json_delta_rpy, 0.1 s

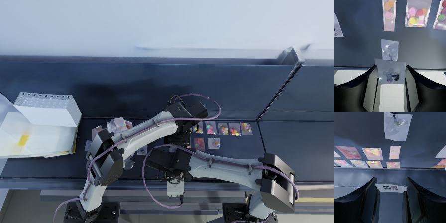R 199 -16 106, 35 -2 -94, 0 100 -2, 48. L 244 -14 123, 24 2 -97, 0 -100 -2, 46. Camera -83 35 898, 53 -1 -85, 1 -100 2

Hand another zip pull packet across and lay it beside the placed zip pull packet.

{"right": {"grip": 0.51}, "left": {"position": {"x": -0.2, "y": 0.8, "z": 0.0}, "grip": 0.49}}
